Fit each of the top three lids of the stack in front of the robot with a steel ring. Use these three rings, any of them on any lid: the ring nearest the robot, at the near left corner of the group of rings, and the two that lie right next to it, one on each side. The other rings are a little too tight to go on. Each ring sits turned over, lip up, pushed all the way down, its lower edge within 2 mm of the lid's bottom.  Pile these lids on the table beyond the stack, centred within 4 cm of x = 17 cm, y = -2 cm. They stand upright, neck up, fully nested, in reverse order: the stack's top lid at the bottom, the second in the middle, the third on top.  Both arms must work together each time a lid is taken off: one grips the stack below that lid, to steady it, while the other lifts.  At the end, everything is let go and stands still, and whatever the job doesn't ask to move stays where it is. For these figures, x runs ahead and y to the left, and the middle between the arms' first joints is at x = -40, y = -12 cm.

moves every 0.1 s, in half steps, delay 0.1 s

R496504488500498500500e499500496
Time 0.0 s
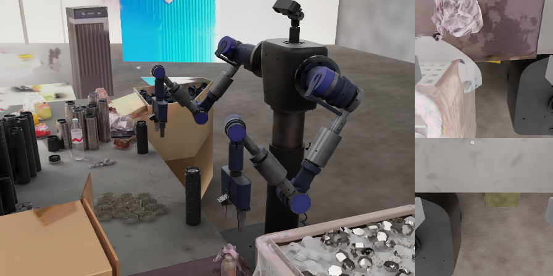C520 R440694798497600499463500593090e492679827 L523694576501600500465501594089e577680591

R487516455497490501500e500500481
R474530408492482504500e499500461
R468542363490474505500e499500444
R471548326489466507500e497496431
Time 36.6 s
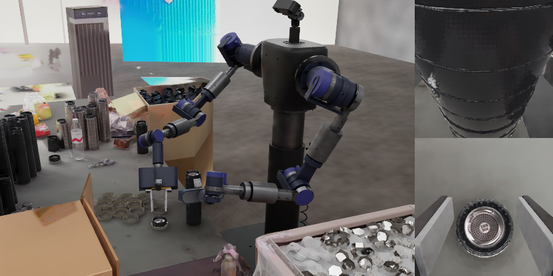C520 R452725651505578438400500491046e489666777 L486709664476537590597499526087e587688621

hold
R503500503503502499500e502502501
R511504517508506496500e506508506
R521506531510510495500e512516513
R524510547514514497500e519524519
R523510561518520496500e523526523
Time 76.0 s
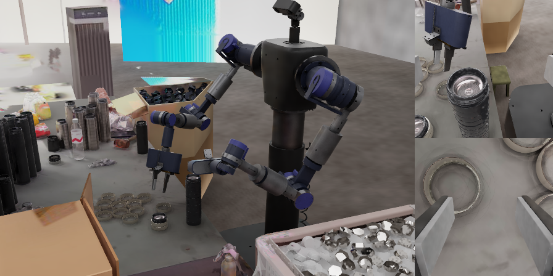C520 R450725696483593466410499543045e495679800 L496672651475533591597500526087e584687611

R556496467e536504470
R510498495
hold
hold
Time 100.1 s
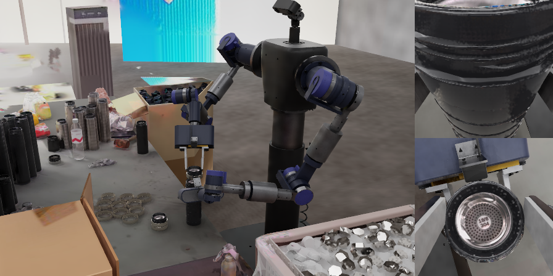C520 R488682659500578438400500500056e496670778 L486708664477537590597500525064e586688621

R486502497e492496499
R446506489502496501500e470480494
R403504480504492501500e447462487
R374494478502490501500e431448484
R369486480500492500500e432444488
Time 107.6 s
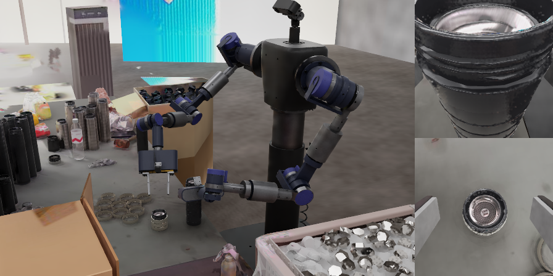C520 R452708656505578438400500491067e483665783 L486706663476536590597500526087e586688620

L542362443e496498458
L551380453e497498461
L538424471499502502500e498498476
L515472488e497498490
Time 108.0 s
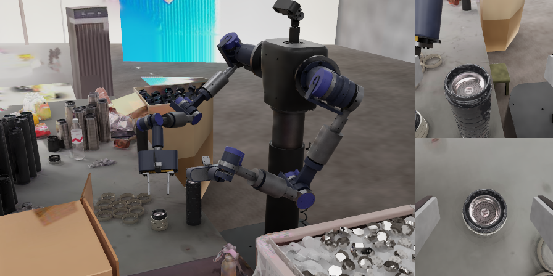C520 R452708656505578438400500491067e483665783 L495678652476534591597499526087e586688613

L501496496
hold
hold
hold
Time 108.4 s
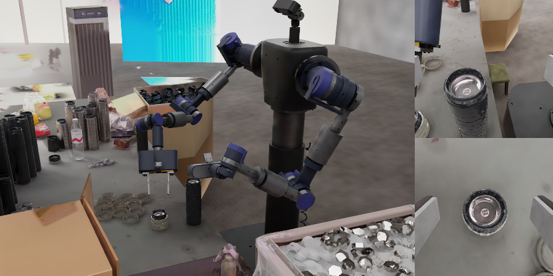C520 R452708656505578438400500491067e483665783 L496676651476534591597500525087e585688611

hold
hold
hold
hold
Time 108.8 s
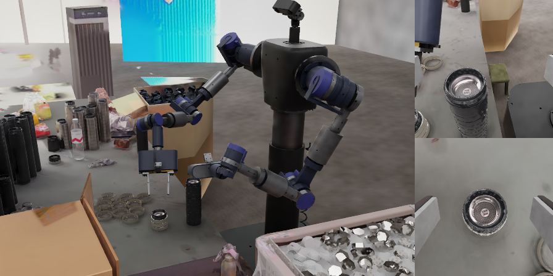C520 R452708656505578438400500491067e483665783 L496676651476534591597500525087e585688611

hold
hold
hold
hold
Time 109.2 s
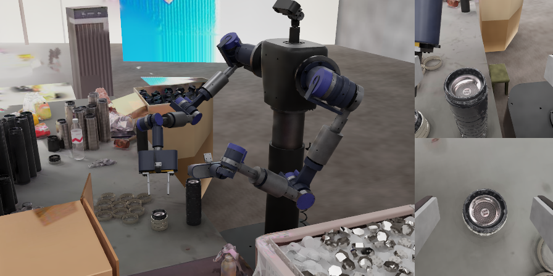C520 R452708656505578438400500491067e483665783 L496676651476534591597500525087e585688611

hold
hold
hold
hold
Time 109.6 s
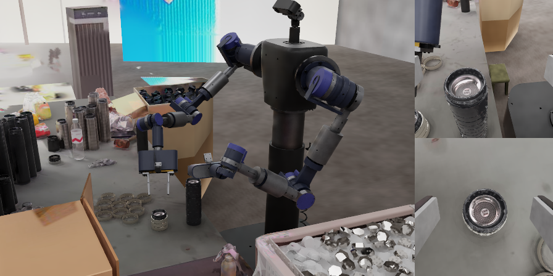C520 R452708656505578438400500491067e483665783 L496676651476534591597500525087e585688611

done
